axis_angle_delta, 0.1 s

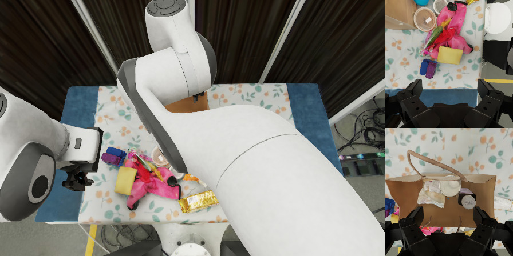R 540 24 297, 0 0 -100, 4 -100 0, 77. L 331 252 316, 2 -1 -100, -100 -1 -2, 85. Camera 199 -32 896, 38 3 -92, 1 -100 -3

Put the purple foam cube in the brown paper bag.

right position: -1.7 -2.2 1.1; rotation: -0.01 0.00 -1.00 3.6; gripper: 7.0
